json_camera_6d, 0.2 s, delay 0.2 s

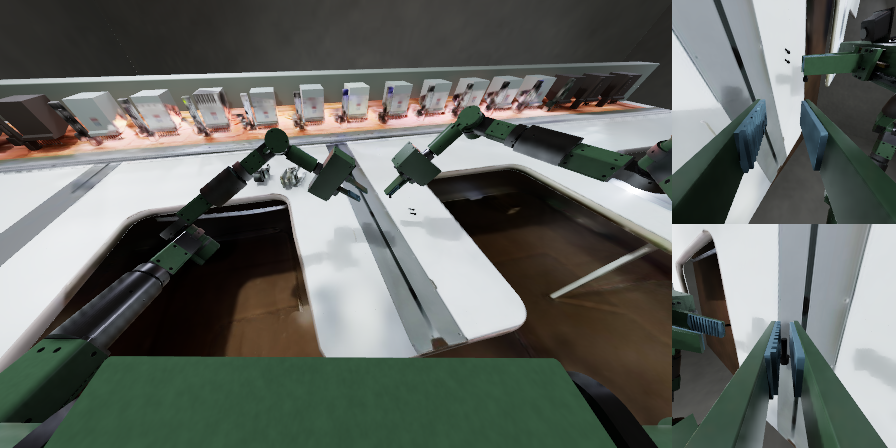R 185 -113 650, -59 60 55, 78 25 57, 8. L 78 -99 611, 83 41 37, 55 -57 -61, 31. Base. Head 0 46. Camera 1280, 0 -69 -72
{"right": {"position": [0.185, -0.113, 0.650], "rotation": [-0.202, -0.762, 0.615, 0.784, 0.251, 0.568], "gripper": 0.008}, "left": {"position": [0.078, -0.099, 0.611], "rotation": [0.040, -0.716, 0.697, 0.549, -0.567, -0.614], "gripper": 0.031}, "base": [0.000, 0.000, 0.000], "head": [0.000, 0.799]}

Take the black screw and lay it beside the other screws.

{"right": {"position": [0.231, -0.092, 0.664], "rotation": [-0.608, -0.657, 0.446, 0.714, -0.206, 0.669], "gripper": 0.000}, "left": {"position": [0.029, -0.082, 0.588], "rotation": [0.043, -0.716, 0.697, 0.633, -0.520, -0.574], "gripper": 0.030}, "base": [0.000, 0.000, 0.000], "head": [0.000, 0.797]}
